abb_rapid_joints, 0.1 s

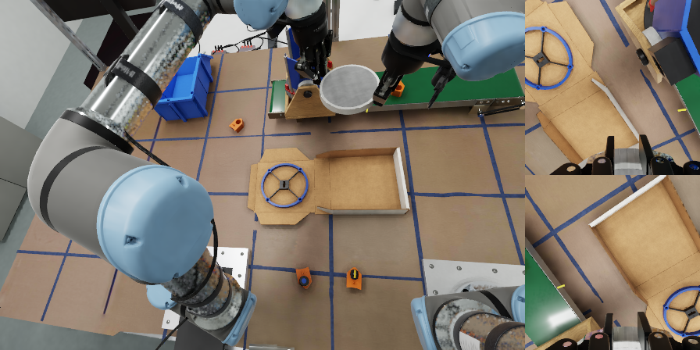R joints 102 -97 98 -98 -85 133, 432 -119 330, 7 13 -99, -87 49 0, 24. L joints -109 -105 -74 -92 82 281, 512 22 329, -8 -13 -99, 87 -49 -1, 25. Camera -2 2 859, 40 24 -89, 9 -97 -22
T_ROB_R: MoveAbsJ [102.3,-96.6,98.1,-98.2,-84.9,133.3], vmax, fine, tool0;
T_ROB_R: g_MoveTo 24.0;
T_ROB_L: MoveAbsJ [-109.1,-105.5,-74.5,-92.3,81.8,280.7], vmax, fine, tool0;
T_ROB_L: g_MoveTo 24.6;

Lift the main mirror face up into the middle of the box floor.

T_ROB_R: MoveAbsJ [102.5,-97.9,101.7,-100.8,-84.9,134.2], vmax, fine, tool0;
T_ROB_L: MoveAbsJ [-110.3,-104.9,-77.7,-89.3,81.9,280.8], vmax, fine, tool0;
T_ROB_L: g_MoveTo 24.4;
